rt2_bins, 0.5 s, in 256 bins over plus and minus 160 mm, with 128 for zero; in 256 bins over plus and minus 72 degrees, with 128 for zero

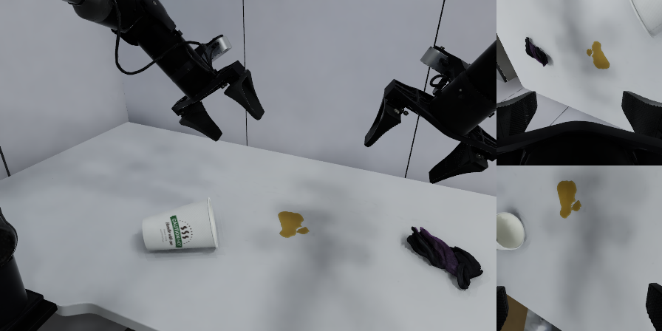R 307 -144 222, 14 51 -85, 23 -85 -47, 100. L 348 122 209, 20 -61 -77, 19 79 -58, 100. Camera -227 -130 488, 81 32 -50, 37 -93 0

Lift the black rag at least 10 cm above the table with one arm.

0 162 60 50 97 113 172 0 128 128 128 128 128 128 0
